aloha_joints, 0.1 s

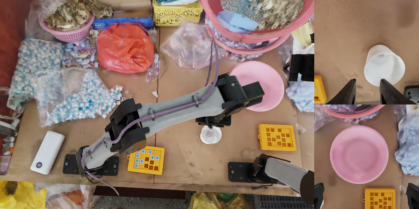R joints -13 75 91 -79 -6 -11, 276 -342 300, 46 0 -89, 1 -100 0, 90. L joints -69 128 124 -86 0 -64, 157 -102 145, 1 0 -100, -8 -100 0, 24. Camera -30 53 842, 32 2 -95, 5 -100 0
[-1.205, 2.227, 2.160, -1.498, -0.006, -1.120, 0.27, -0.221, 1.312, 1.589, -1.383, -0.105, -0.199, 1.00]

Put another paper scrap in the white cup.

[-1.022, 2.073, 1.852, -1.367, -0.001, -1.068, 0.32, -0.221, 1.312, 1.589, -1.383, -0.105, -0.199, 1.00]
